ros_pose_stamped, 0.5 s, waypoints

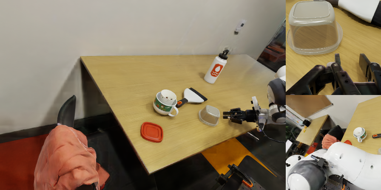R 397 -501 35, 78 39 -48, 44 -90 -1, 36. Camera 278 624 683, 45 -68 -58, -67 -68 28
pose: {position: {x: 0.3971, y: -0.5006, z: 0.0346}, orientation: {x: -0.840, y: -0.194, z: -0.494, w: 0.118}}
gripper: {position: 0.0360}

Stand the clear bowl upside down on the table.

pose: {position: {x: 0.3824, y: -0.5028, z: 0.0511}, orientation: {x: -0.840, y: -0.208, z: -0.486, w: 0.121}}
gripper: {position: 0.0355}
